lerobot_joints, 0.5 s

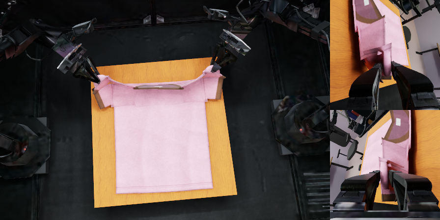R joints -61 4 29 62 86 -65, 159 -162 202, -60 68 -42, 64 10 -76, 12. L joints 62 1 34 -64 85 71, 154 179 205, -58 -70 -42, -65 8 76, 11. Camera -182 2 1051, 26 -2 -97, -8 -100 0
{"right_j1.pos": -61.0, "right_j2.pos": 4.1, "right_j3.pos": 28.7, "right_j4.pos": 62.1, "right_j5.pos": 85.9, "right_j6.pos": -65.5, "right_grip.pos": 21, "left_j1.pos": 62.2, "left_j2.pos": 0.7, "left_j3.pos": 34.0, "left_j4.pos": -63.9, "left_j5.pos": 84.9, "left_j6.pos": 71.2, "left_grip.pos": 20}

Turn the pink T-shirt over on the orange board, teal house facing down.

{"right_j1.pos": -61.7, "right_j2.pos": 6.0, "right_j3.pos": 28.7, "right_j4.pos": 61.9, "right_j5.pos": 85.4, "right_j6.pos": -66.5, "right_grip.pos": 0, "left_j1.pos": 63.2, "left_j2.pos": 2.5, "left_j3.pos": 34.3, "left_j4.pos": -63.9, "left_j5.pos": 84.2, "left_j6.pos": 72.6, "left_grip.pos": 0}
